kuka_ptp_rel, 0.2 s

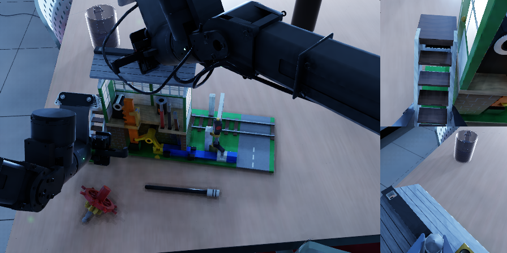R joints 40 120 115 -25 7 2, 480 80 241, 71 47 -52, 56 -83 1, 14. L joints -17 104 45 30 -5 -2, 453 191 56, 85 -15 -50, -17 -98 0, 30. Camera -55 22 601, 70 -2 -72, -3 -100 0

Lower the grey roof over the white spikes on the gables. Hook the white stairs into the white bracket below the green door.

R: PTP_REL {A1 0.03, A2 0.09, A3 0.14, A4 -0.07, A5 0.04, A6 0.02}
R: GRIP(0.0)
L: GRIP(0.0)
